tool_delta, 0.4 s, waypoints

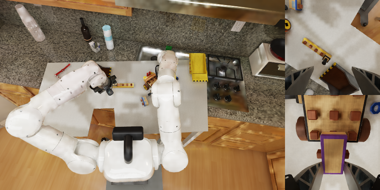R 205 969 546, 15 97 -18, 77 0 64, 31. L -191 860 530, 4 94 33, -81 22 -54, 66. Camera 1085, 2 88 48, 100 -2 0

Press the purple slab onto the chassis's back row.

R504500513500500500469 L500500500500500500501
